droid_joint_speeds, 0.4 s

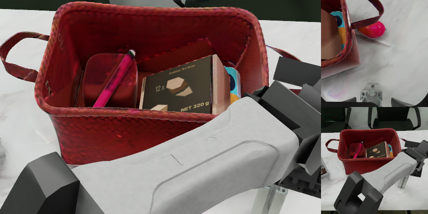R joints -67 83 67 -43 -18 -26, 163 -290 140, 48 -33 -81, -58 -82 -1, 63. Camera -135 -39 711, 62 -17 -76, -26 -97 0

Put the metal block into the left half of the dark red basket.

[0.00, 0.02, -0.01, 0.02, -0.01, 0.01, 0.14]
